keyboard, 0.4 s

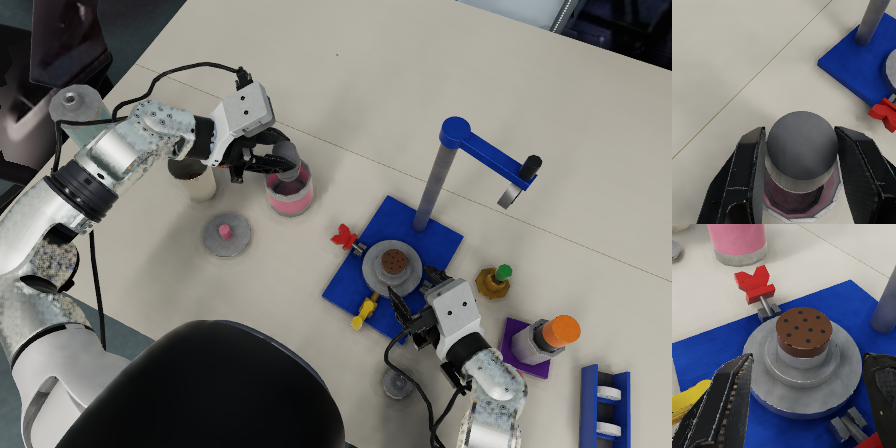R 100 631 192, -46 33 82, 87 0 49, 54. L -68 565 351, 79 58 20, 25 -1 -97, 35. Camera 697, 0 92 40, 100 0 0

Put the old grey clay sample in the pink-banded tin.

R> a8 f6 w13 x1 L> a1 f24 s2 x7
